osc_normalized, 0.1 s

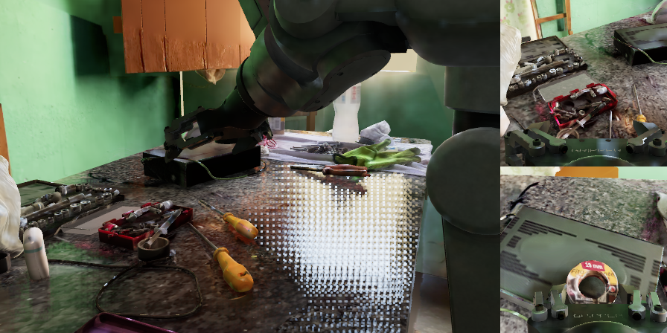R 631 -80 92, 59 22 -78, 34 -94 0, 63. L 306 335 166, 79 -23 -57, -29 -96 -2, 102. Camera -121 749 304, 61 -75 -25, -77 -63 0

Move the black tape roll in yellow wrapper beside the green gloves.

[-0.015, -0.009, 0.067, 0.000, 0.000, 0.000, 0.56, 0.000, 0.000, 0.000, 0.000, 0.000, 0.000, -1.00]
